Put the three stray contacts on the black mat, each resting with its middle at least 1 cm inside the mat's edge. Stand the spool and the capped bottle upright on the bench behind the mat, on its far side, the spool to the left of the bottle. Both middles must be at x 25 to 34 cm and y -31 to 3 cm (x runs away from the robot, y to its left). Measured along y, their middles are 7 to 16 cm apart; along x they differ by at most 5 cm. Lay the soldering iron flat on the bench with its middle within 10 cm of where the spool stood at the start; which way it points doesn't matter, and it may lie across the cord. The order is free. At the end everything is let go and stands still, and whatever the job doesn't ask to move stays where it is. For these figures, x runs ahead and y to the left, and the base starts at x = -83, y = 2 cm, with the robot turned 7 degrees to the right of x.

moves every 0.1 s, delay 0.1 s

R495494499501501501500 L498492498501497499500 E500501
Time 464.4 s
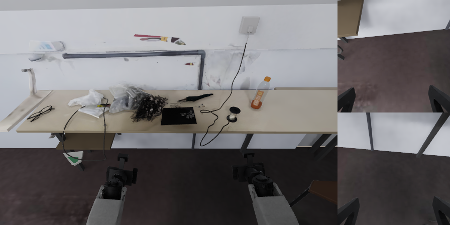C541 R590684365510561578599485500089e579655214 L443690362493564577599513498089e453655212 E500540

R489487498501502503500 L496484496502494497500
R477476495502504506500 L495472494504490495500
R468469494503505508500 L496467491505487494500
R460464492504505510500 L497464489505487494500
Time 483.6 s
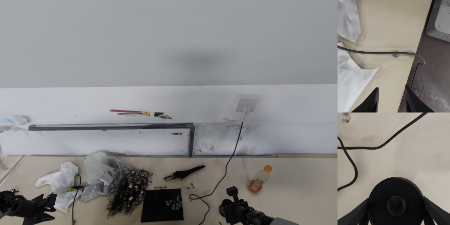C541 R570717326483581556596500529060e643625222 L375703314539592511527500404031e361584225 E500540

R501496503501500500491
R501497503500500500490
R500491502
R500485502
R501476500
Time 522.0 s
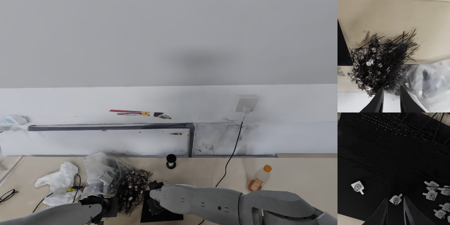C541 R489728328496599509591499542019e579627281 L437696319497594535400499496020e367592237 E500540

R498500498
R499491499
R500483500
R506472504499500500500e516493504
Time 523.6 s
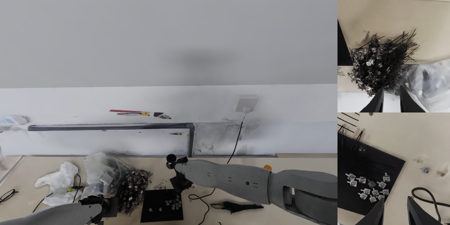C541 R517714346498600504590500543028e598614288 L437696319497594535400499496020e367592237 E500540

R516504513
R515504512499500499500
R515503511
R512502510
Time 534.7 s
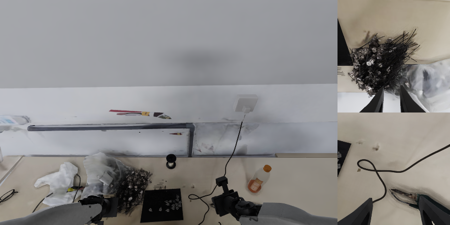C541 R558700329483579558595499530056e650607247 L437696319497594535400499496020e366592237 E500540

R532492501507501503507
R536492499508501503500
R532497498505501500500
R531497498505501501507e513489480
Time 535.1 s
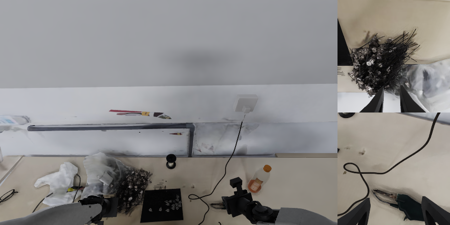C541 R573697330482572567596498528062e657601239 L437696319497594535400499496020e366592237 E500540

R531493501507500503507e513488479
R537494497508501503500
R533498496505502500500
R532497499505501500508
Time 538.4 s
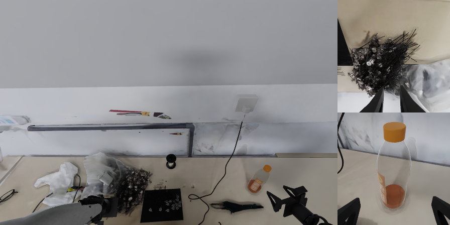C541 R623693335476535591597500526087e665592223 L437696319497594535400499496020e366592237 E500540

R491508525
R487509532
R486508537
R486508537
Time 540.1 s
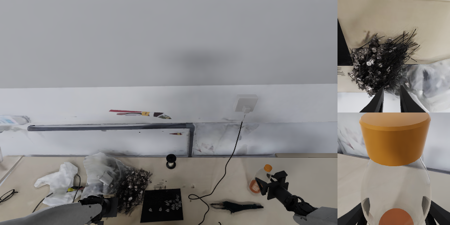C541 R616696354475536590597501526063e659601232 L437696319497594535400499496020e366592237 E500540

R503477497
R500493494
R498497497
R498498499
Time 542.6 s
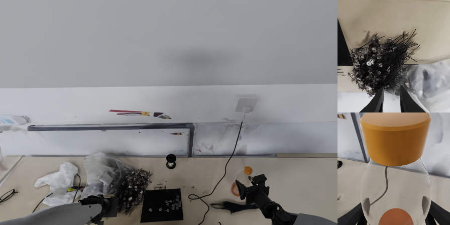C541 R581686343476534591597501526063e657606229 L437696319497594535400499496020e366592237 E500540

R467501496
R462499498
R467498497
R467498502
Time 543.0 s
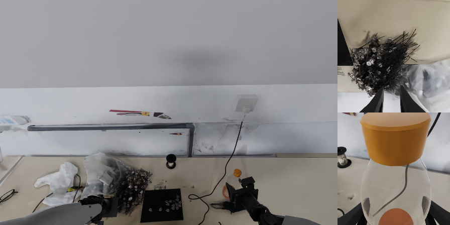C541 R572687342477535591597500525063e653610231 L437696319497594535400499496020e366592237 E500540

R468499508
R464497512
R470496508e483517506
R472497513e481517507
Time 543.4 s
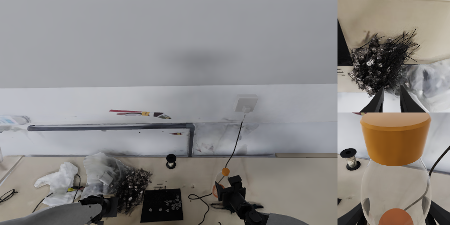C541 R560687344477535591597500525063e647616235 L437696319497594535400499496020e366592237 E500540

R474502518
R471506521
R475499515
R478496520
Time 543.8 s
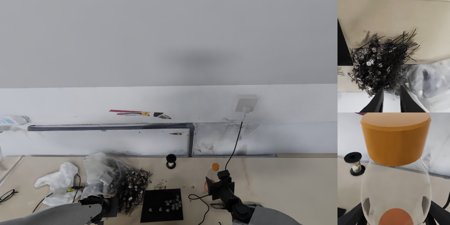C541 R549689351476536590597501526063e639623240 L437696319497594535400499496020e366592237 E500540

R483499528
R484501536
R485496525
R482495524e480509511
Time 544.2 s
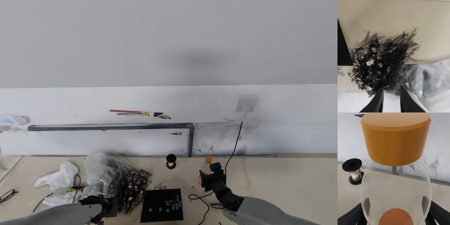C541 R544689362477535591597500525063e631627246 L437696319497594535400499496020e366592237 E500540

R484500529e476510513
R487504535
R486501522
R485498524
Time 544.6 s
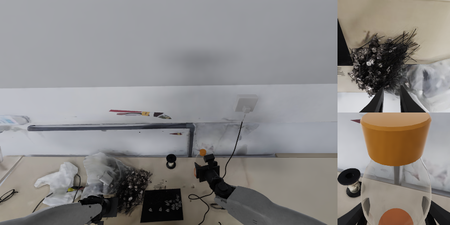C541 R541691372477536591597500525063e624630251 L437696319497594535400499496020e366592237 E500540

R484500530
R485502537
R487497526
R486500524
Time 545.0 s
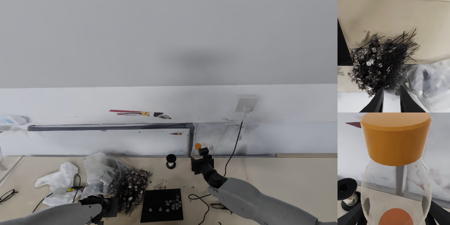C541 R537693383477536591597500525063e616632258 L437696319497594535400499496020e366592237 E500540

R485509527
R488513530e464506515
R487512519e470506508
R489515507
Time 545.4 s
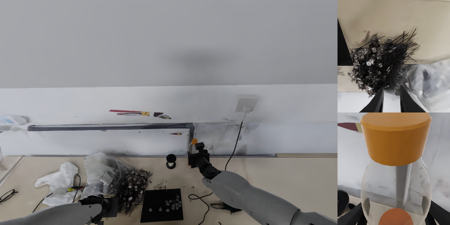C541 R535696394477535591597500525063e606633263 L437696319497594535400499496020e366592237 E500540

R494515499
R498510498
R499504498500499499527
R499500500500500499527
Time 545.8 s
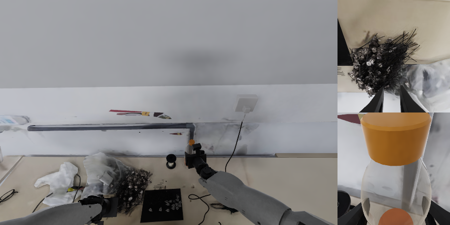C541 R532701394476535591597500525073e601635264 L437696319497594535400499496020e366592237 E500540

R499499500500500499517
hold
hold
hold
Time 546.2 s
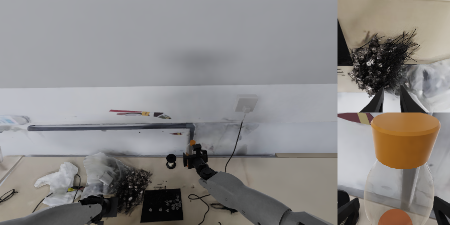C541 R532701394476535591597500525089e601635264 L437696319497594535400499496020e366592237 E500540

hold
R501496492
R504493484
R508489473
R516492466
R518494465
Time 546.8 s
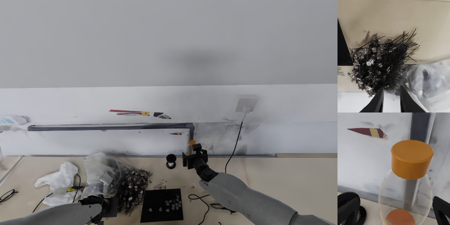C541 R532694387476533591597500525089e609634259 L437696319497594535400499496020e366592237 E500540

R516483465
R513471464e535495472
R510472472e528495477
R510482480
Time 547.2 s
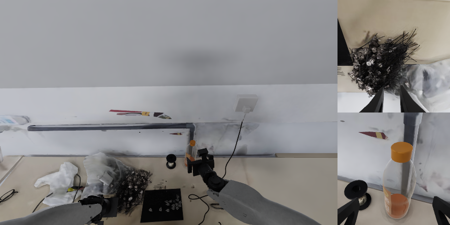C541 R536683375476533591597501525089e620633252 L437696319497594535400499496020e366592237 E500540

R506496488
R503499495
R501503496
R501503497
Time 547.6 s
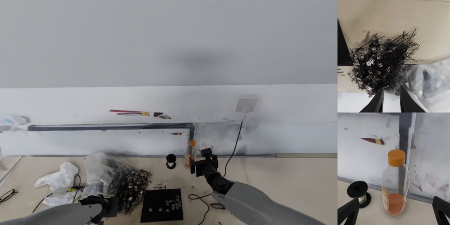C541 R538682373476533591597499526089e624632249 L437696319497594535400499496020e366592237 E500540

R501502498
hold
hold
hold
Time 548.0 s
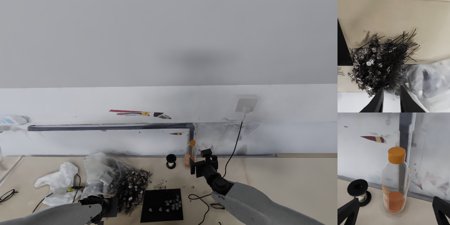C541 R538682372476534591597500525089e624632249 L437696319497594535400499496020e366592237 E500540

hold
hold
hold
hold
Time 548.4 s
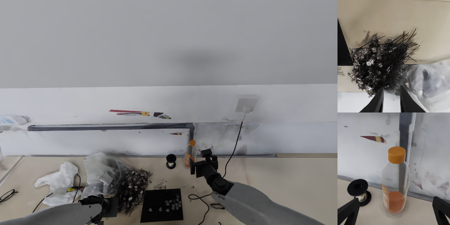C541 R538682372476534591597500525089e624632249 L437696319497594535400499496020e366592237 E500540

hold
hold
hold
hold
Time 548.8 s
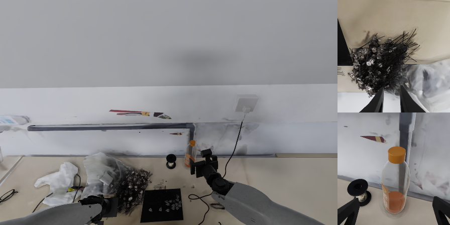C541 R538682372476534591597500525089e624632249 L437696319497594535400499496020e366592237 E500540

hold
hold
hold
hold
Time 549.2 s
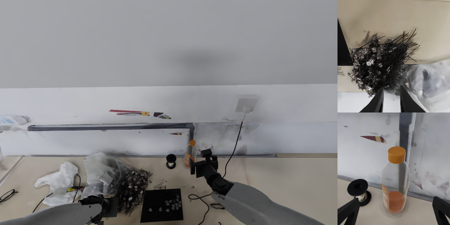C541 R538682372476534591597500525089e624632249 L437696319497594535400499496020e366592237 E500540

done
